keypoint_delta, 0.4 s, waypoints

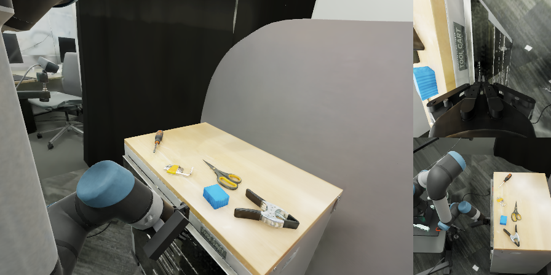R -24 450 381, 45 81 37, -62 58 -53, 1. Camera 390, 4 41 91, 100 -9 0

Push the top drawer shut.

R504500505497502497503497502
